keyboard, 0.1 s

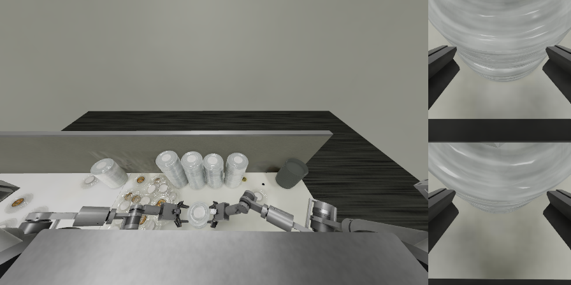R -33 939 229, -51 85 12, 11 -7 99, 74. L -185 942 233, 63 77 11, 8 8 -99, 74. Base. Camera 1042, 0 71 71, 100 0 0

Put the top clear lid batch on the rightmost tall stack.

R> d2 r3 w1 l1 x1 L> d1 r3 j1
